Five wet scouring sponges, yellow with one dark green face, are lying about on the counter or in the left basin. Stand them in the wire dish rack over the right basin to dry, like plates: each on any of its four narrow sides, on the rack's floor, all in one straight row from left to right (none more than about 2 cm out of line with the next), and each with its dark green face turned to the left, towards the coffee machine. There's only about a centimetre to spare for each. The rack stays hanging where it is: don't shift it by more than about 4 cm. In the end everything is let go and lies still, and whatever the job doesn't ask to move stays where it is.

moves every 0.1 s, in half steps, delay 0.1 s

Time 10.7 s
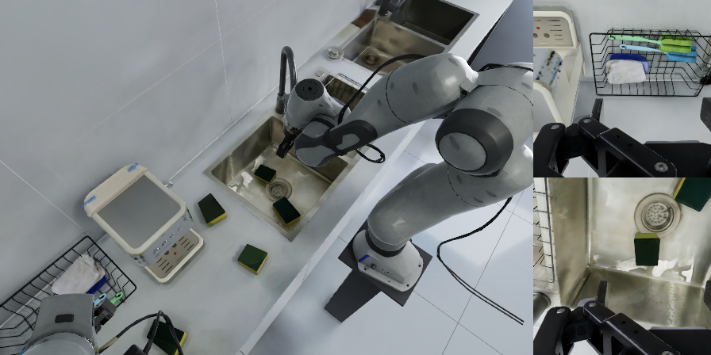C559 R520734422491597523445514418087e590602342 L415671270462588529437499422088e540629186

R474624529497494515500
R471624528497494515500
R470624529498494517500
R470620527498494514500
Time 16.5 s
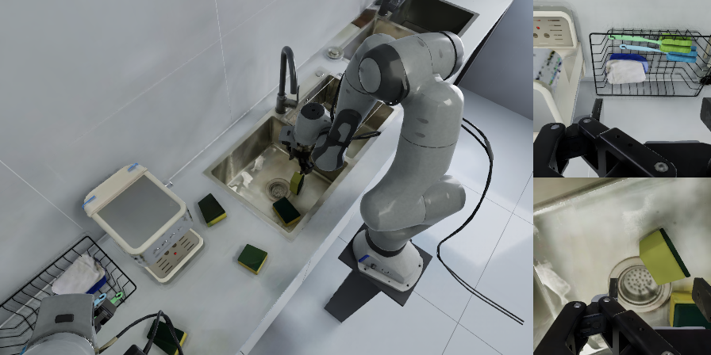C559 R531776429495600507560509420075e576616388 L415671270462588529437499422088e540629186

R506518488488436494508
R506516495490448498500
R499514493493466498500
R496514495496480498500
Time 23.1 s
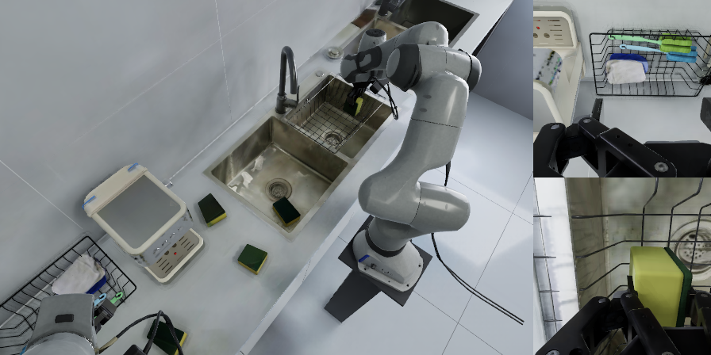C559 R597772509501600498434499425040e603641412 L415671270462588529437499422088e540629186

R500508503500500500514
R500506503500500500513
R500502503500500500513
R501502502500500500507
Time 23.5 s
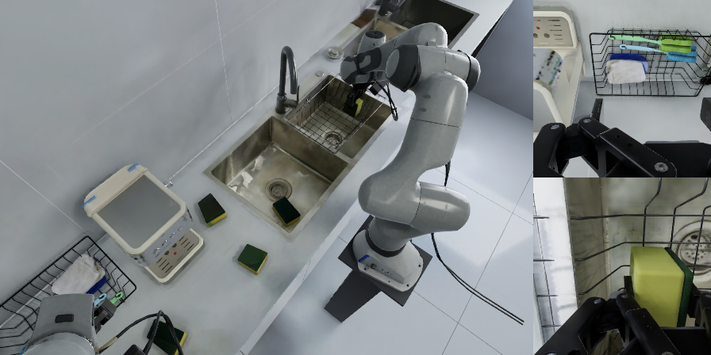C559 R597774510501600498434499425049e603642412 L415671270462588529437499422088e540629186

hold
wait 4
R500482500
R500464500
R496432495
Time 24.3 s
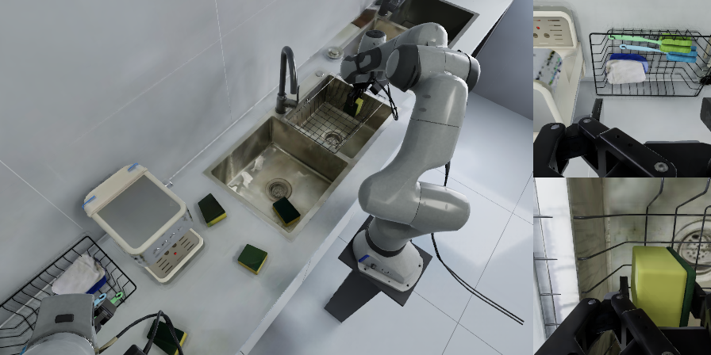C559 R598772510501600499434500425053e603641411 L415671270462588529437499422088e540629186

R493416488
R474414452496512498500
R456420420495522497500
R436442395497526493534
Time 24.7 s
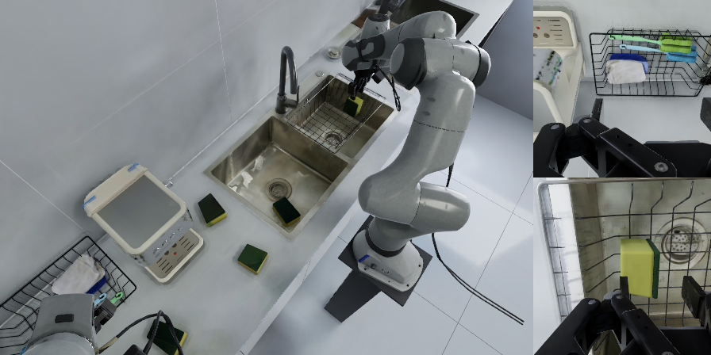C559 R594755505502600497430499429053e600630404 L415671270462588529437499422088e540629186

R434460389495530491534
R434482383495532491531
R434486389497532490521
R434488386497530490512
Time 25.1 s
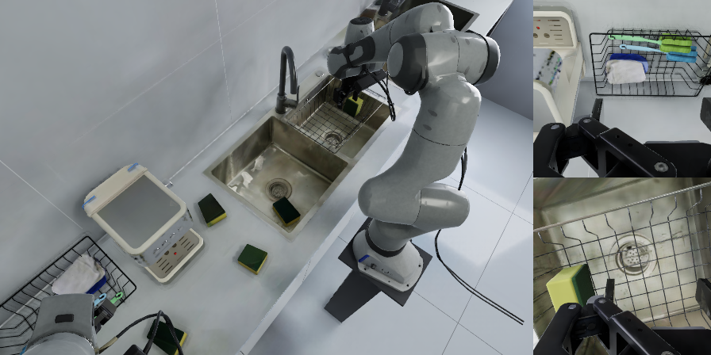C559 R580747482507599491415502447080e591616389 L415671270462588529437499422088e540629186

R433492385497530490500
R434496383495530494500
R436496385495530497500
R434496386493528498500
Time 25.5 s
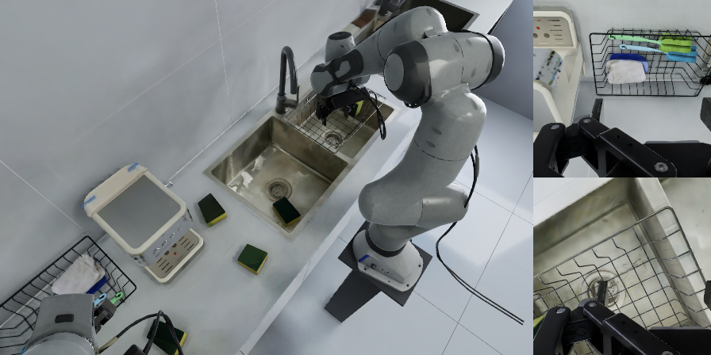C559 R565746457511598486406506467087e585609376 L415671270462588529437499422088e540629186

R433498385492526499500
R430500384488526502500
R433500385487526503500
R431500386487526506500
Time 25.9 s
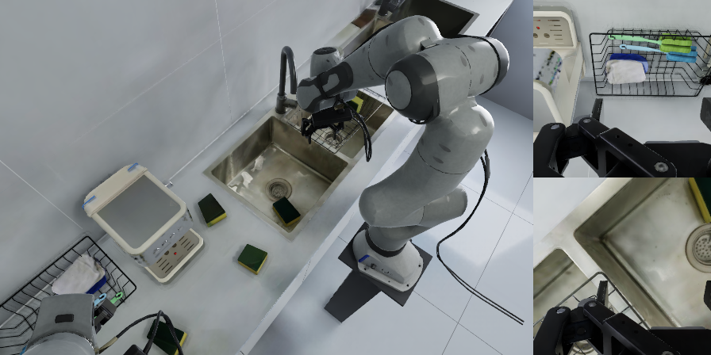C559 R550746433508597476401505486087e582605365 L415671270462588529437499422088e540629186

R430500384487526506500
R431502383485524507500
R433502385483524508500
R431504386480524511500
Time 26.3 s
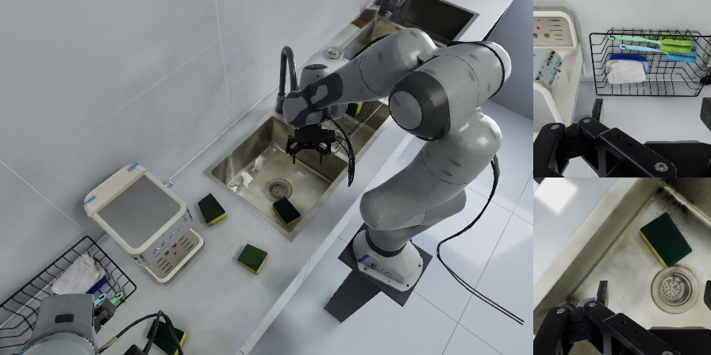C559 R535746409498594465400500505087e580603357 L415671270462588529437499422088e540629186

R433504385479522512500
R431506386479522512500
R432506388479522512500
R432508388478522510500
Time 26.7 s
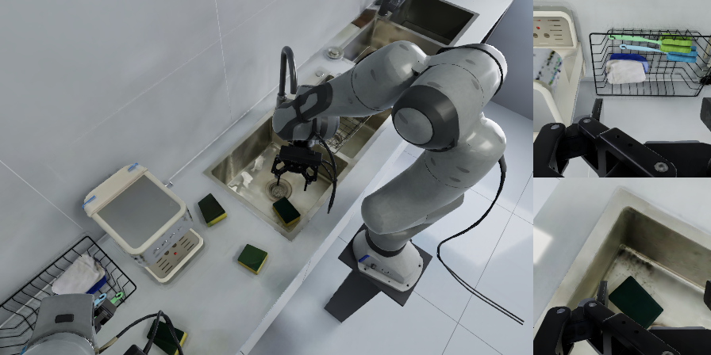C559 R520747384484586451403495522087e578602352 L415671270462588529437499422088e540629186

R431508389476522509500
R433512392475520507500
R436514398475520507500
R448516416478518505500
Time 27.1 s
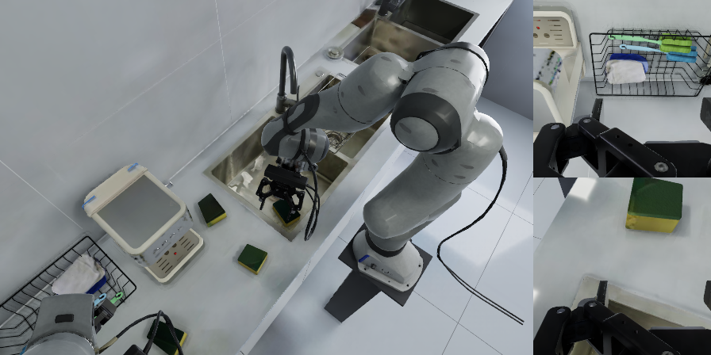C559 R505749360471574439407495538087e574603353 L415671270462588529437499422088e540629186

R459516430481516502500
R473514457487512500500
R483514475492508499500
R494508492
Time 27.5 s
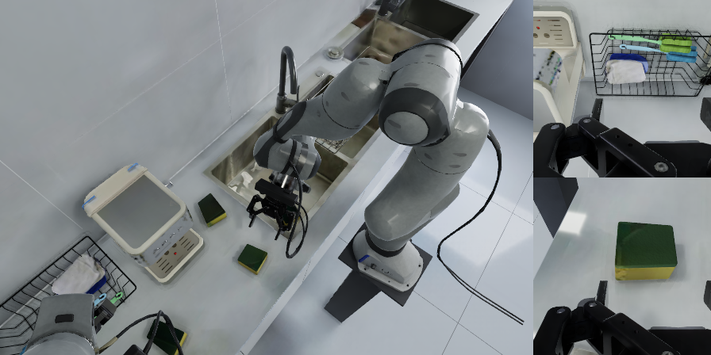C559 R498751347464565433412499547087e569605358 L415671270462588529437499422088e540629186

R499504498
hold
hold
hold
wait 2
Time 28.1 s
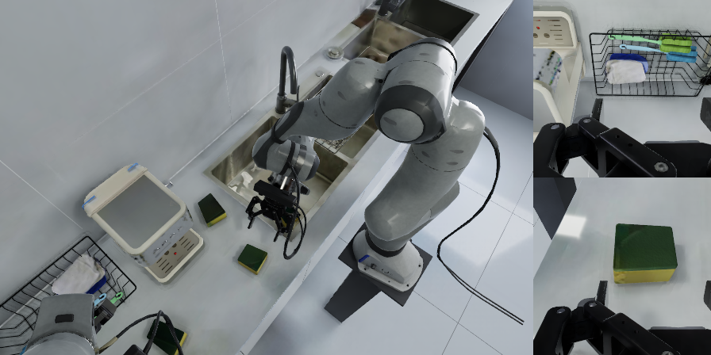C559 R497752347463564433412500548087e568606359 L415671270462588529437499422088e540629186

hold
hold
hold
R497510490
R492518478
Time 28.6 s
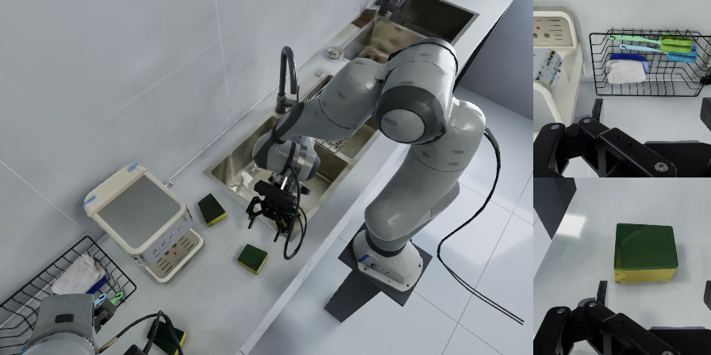C559 R497752346463564433412500548087e567606359 L415671270462588529437499422088e540629186

R484534461498502501500
R479540458
R476542460
R474538464
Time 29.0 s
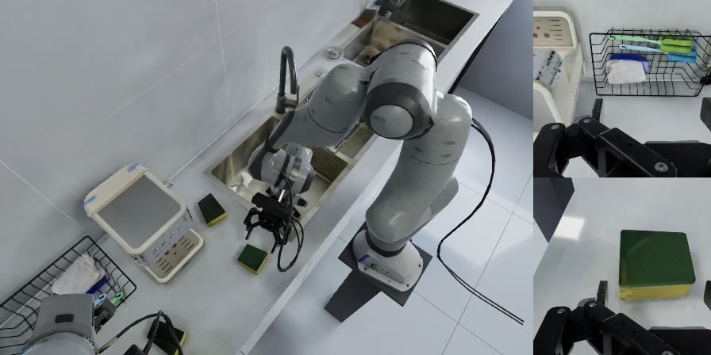C559 R495759338463564433413500549087e562609364 L415671270462588529437499422088e540629186

R480528475
R488520482
R493508495500500500460
R494504499500500500460
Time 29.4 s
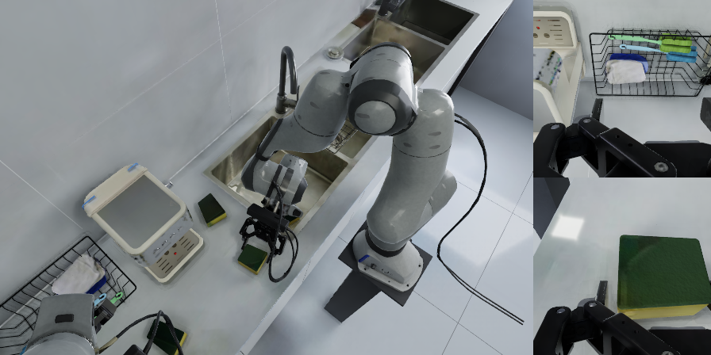C559 R491764333462564433413500549085e556613368 L415671270462588529437499422088e540629186

R498502501500500500460
R498502501500500500460
R500502500500500500460
R500502500500500500460
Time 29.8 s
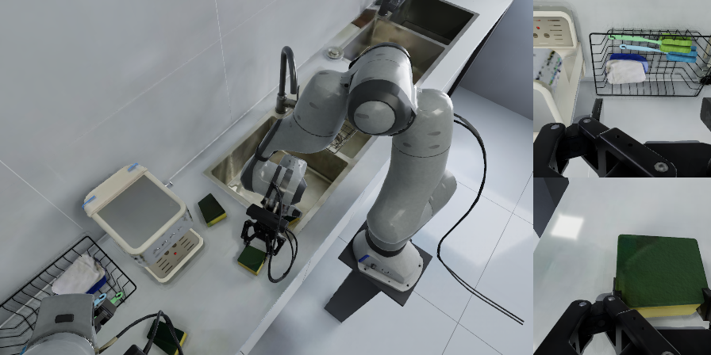C559 R491764333462564433413500549064e556613368 L415671270462588529437499422088e540629186

R500502500500500500460
hold
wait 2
R502482506
R505464509
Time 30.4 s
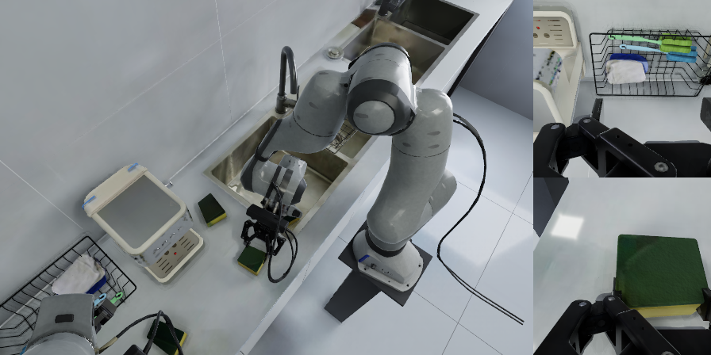C559 R491764333462564433413500549064e557612367 L415671270462588529437499422088e540629186

R526440538506496495490
R546430563514490492490
R563434593521486488490
R568446604523484484490
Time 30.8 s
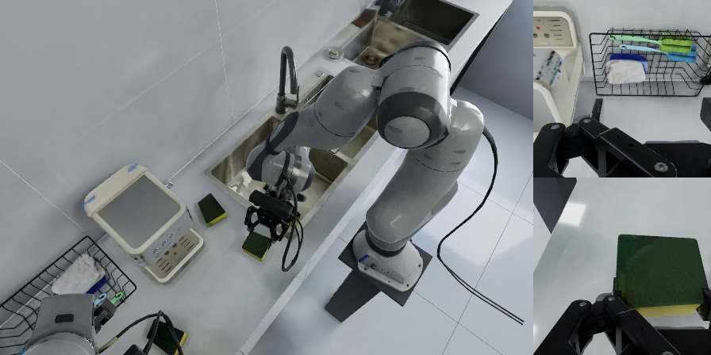C559 R496753344467571437411498545064e568605355 L415671270462588529437499422088e540629186

R575462612523482481490
R573466613523482481490
R574474615523486481490
R575476612523488481490
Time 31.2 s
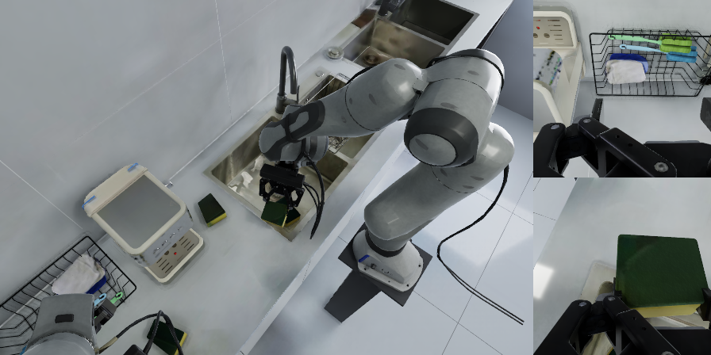C559 R511745368484585449406502533064e579602345 L415671270462588529437499422088e540629186

R576482613522492480490
R576486616524494478490
R573490616524498478490
R571492617524500478490
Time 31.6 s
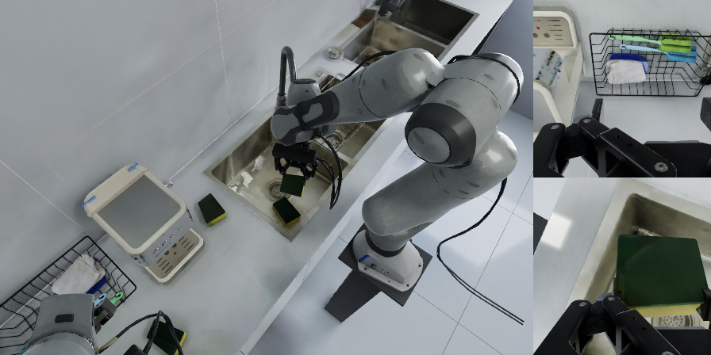C559 R526741393499594465405509529064e582601344 L415671270462588529437499422088e540629186

R573498619525502480490
R573500619525506480490
R573502616526506481490
R573500619526506481490
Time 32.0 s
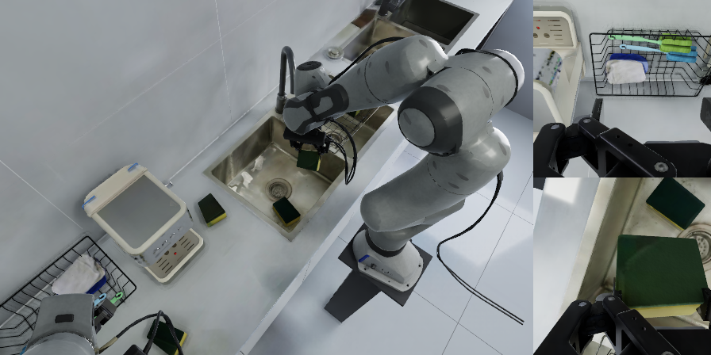C559 R541741419511598483407517534064e582602350 L415671270462588529437499422088e540629186

R573504619526510481490
R571506620527510483490
R570506621530510483490
R573506619531512485490
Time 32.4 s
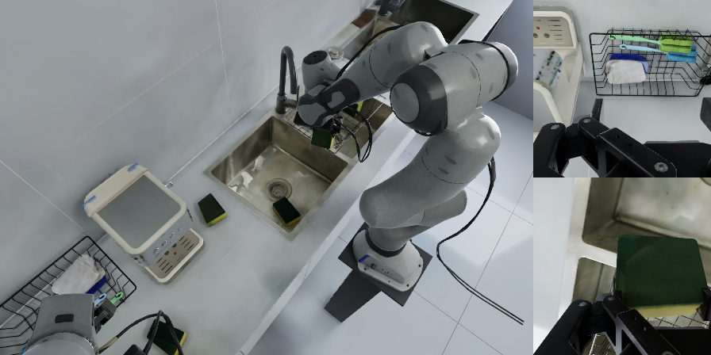C559 R556741444522597501412520544064e582603360 L415671270462588529437499422088e540629186

R573508619531512485490
R571510620530510486490
R570512621531510488490
R570512621531510488490
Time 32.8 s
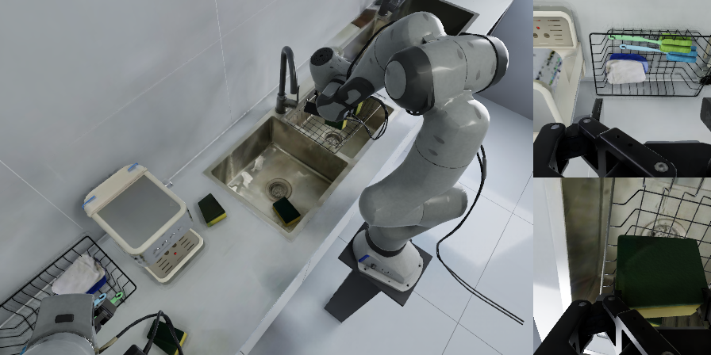C559 R571743469533592520418517555064e584608374 L415671270462588529437499422088e540629186

R569518617533510486490
R564522615534510488490
R550528594528506490490
R542530574524504491490
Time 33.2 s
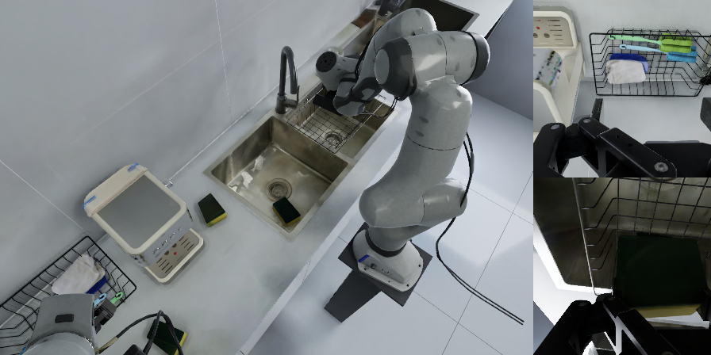C559 R585748493542583538423510564064e584615388 L415671270462588529437499422088e540629186

R521526542516504495490
R509522524510502497490
R503508507
R504496505
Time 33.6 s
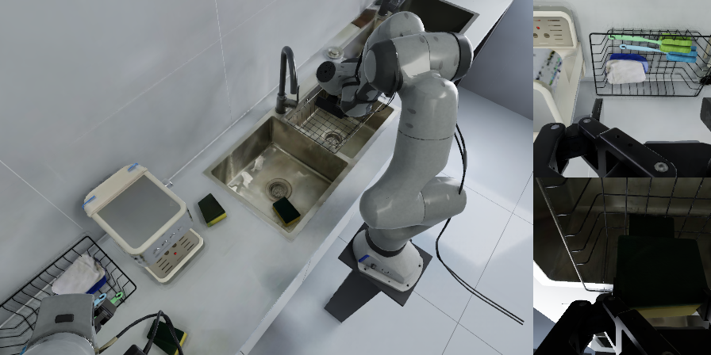C559 R589754501545578544425506566064e582621396 L415671270462588529437499422088e540629186

R503494500
R503496500
R503496500
R503496500
R502496499
hold
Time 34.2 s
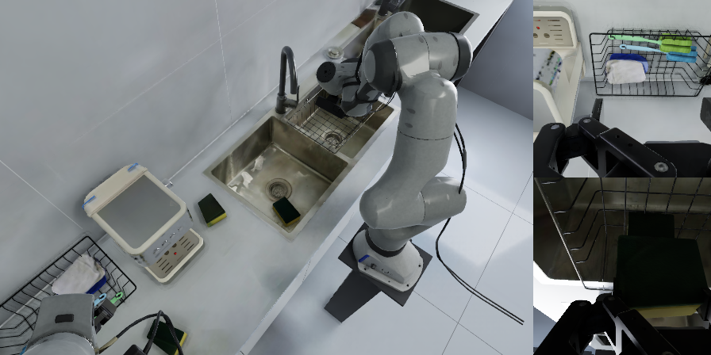C559 R590754502545577545425506566064e582622396 L415671270462588529437499422088e540629186

hold
hold
hold
R500520503502498499490
R503540503
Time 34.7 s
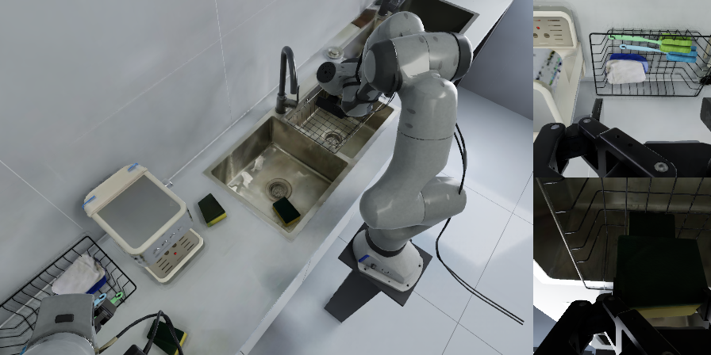C559 R590754501546577545425506566064e582622397 L415671270462588529437499422088e540629186

R501572504
R501584507
R499574506
R499558506
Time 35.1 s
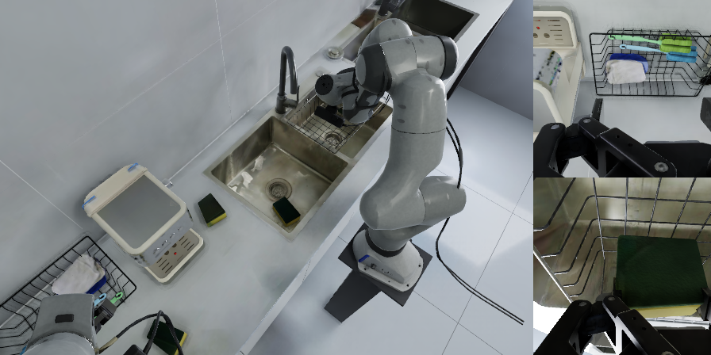C559 R590768501546577545425506566064e580629403 L415671270462588529437499422088e540629186

R499532506
R500524503
R498512501500500500524
R498504501500500500524
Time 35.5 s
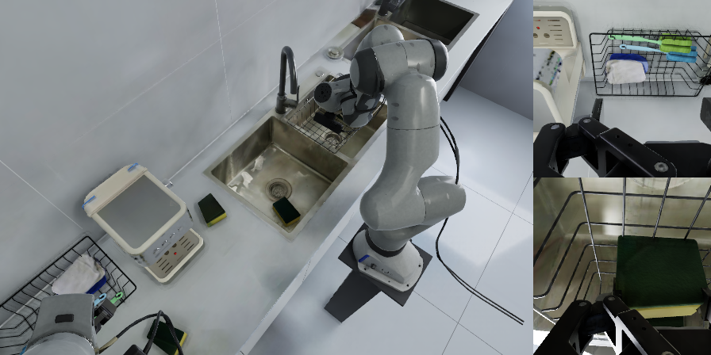C559 R590775502546576546425506565064e578634407 L415671270462588529437499422088e540629186

R498502501500500500524
R500502500500500500516
R500502500500500500507
hold
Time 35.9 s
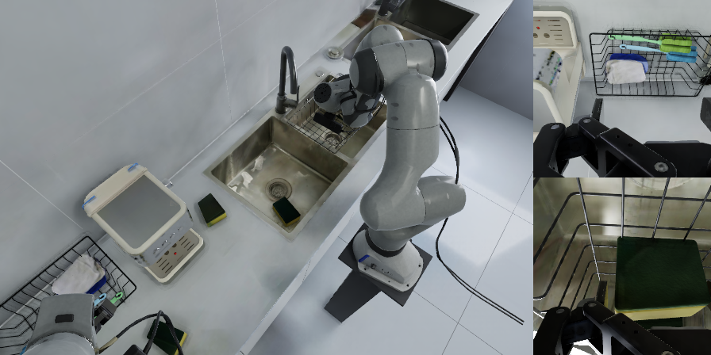C559 R590775502546576546425506565087e578634407 L415671270462588529437499422088e540629186

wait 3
R501482502
R500462500
R490426485501492494500
R481406467501484492500
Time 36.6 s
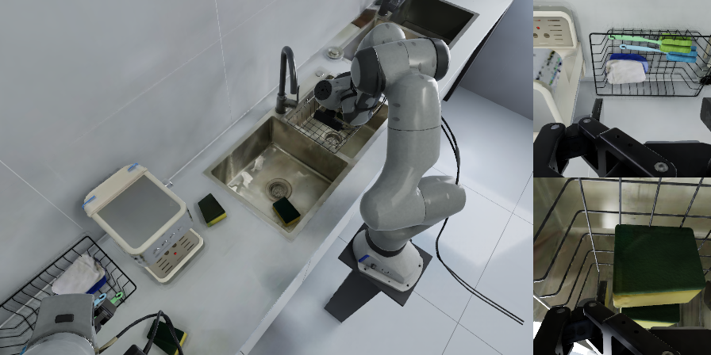C559 R590770502545576547424506564087e578631404 L415671270462588529437499422088e540629186

R459408430505468478500
R442424406506454467500
R430448387510454461500
R428452391510456461500
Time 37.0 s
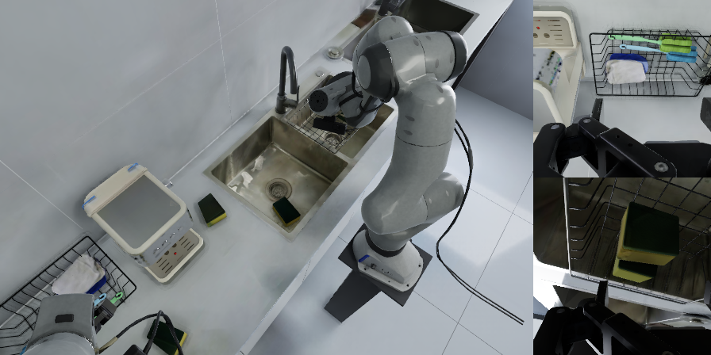C559 R579753488543566561411520541087e576617388 L415671270462588529437499422088e540629186

R423466392506462469500
R421474392502468478500
R419478396499474486500
R417482394495478491500
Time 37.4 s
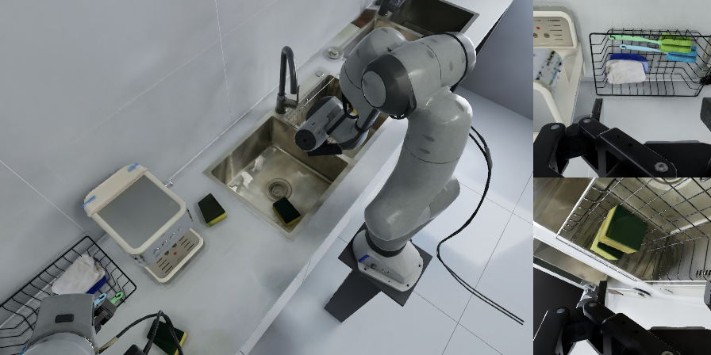C559 R561747465536556575409537516087e573609373 L415671270462588529437499422088e540629186

R416486396493478495500
R416490396495480497500
R416494396493482501500
R414494397493482503500
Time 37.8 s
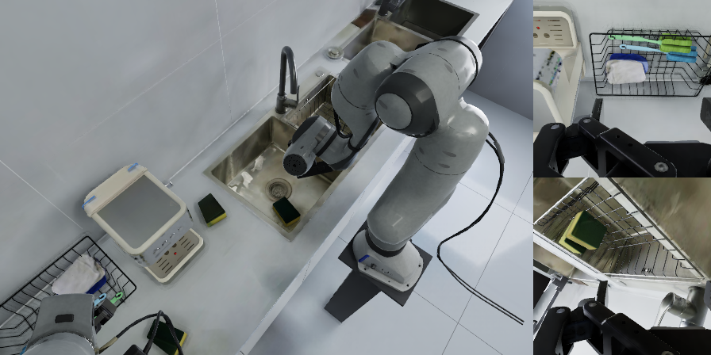C559 R542745443524559577408539499087e573605361 L415671270462588529437499422088e540629186

R414494400492482506500
R416498399491484508500
R413500398490484510500
R412500401490484510500
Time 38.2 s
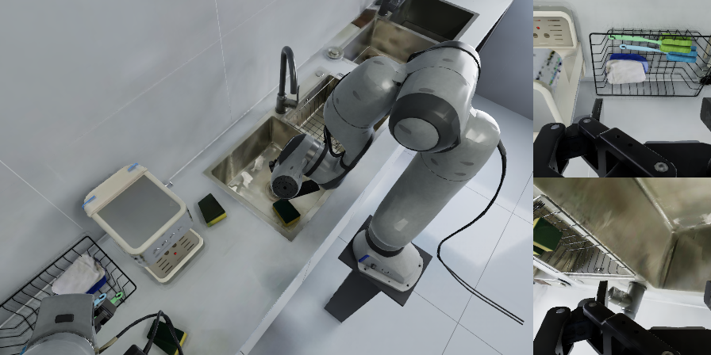C559 R521745421510565575407533483087e573603352 L415671270462588529437499422088e540629186

R412502401492484512500
R410502401492484512500
R410506401492484512500
R409508404492484512500
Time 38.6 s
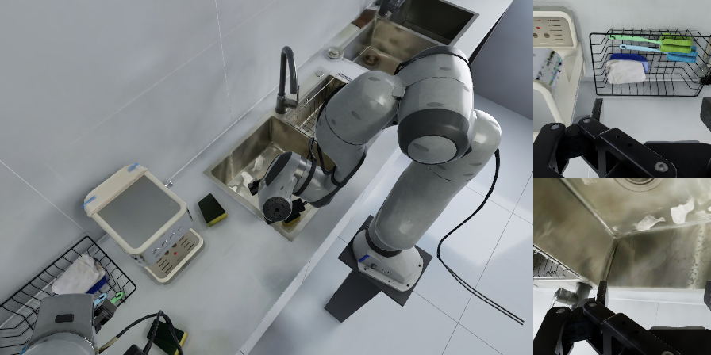C559 R501746399493571570408522469087e571603348 L415671270462588529437499422088e540629186

R407508403493482513500
R407508403494482515500
R407508410494484515500
R408510415496484514500
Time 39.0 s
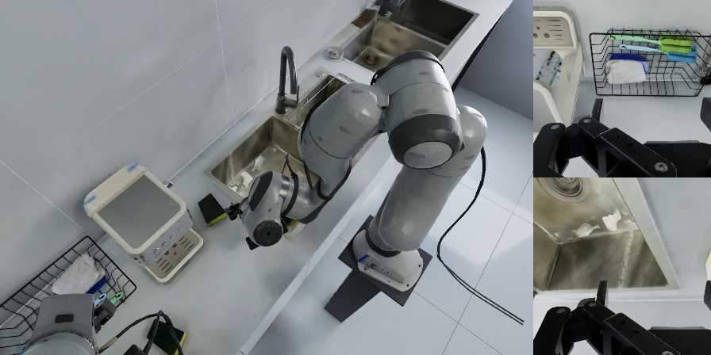C559 R481747377476573564411510456087e564606347 L415671270462588529437499422088e540629186

R421512430496486511500
R435514445498490510500
R457512473499494506500
R470512488501496504500
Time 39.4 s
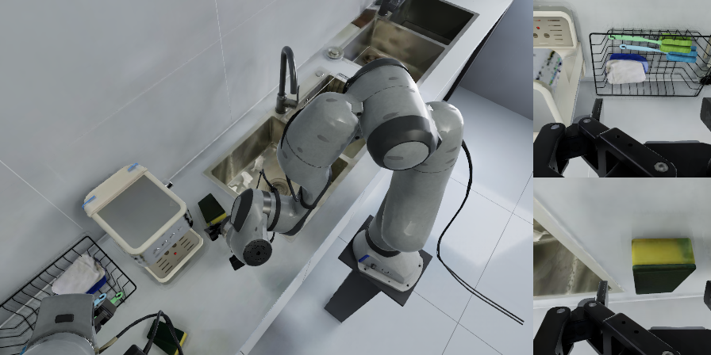C559 R465750363465573559415501447087e555609349 L415671270462588529437499422088e540629186

R490506498
hold
hold
hold
